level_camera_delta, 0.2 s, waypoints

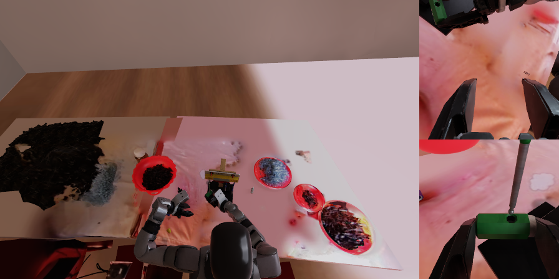R 5 1035 478, -68 32 65, 69 0 72, 48. L -88 939 349, 71 70 10, 41 -29 -86, 41. Camera 1077, 1 76 65, 100 -1 0

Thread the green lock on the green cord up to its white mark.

R501501499500500499489 L499499501500499500501
